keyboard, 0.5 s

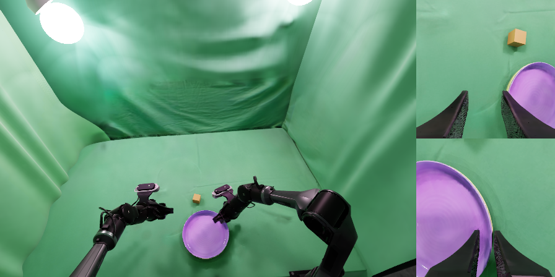R 54 836 347, -35 94 -1, 78 30 54, 16. L -186 763 347, 33 86 39, 94 -31 -12, 39. Camera 879, -1 72 69, 100 1 0

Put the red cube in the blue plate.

R> d29 r45 i1 e2 j1 L> d48 f11 w41 k9 e6 j7 z15
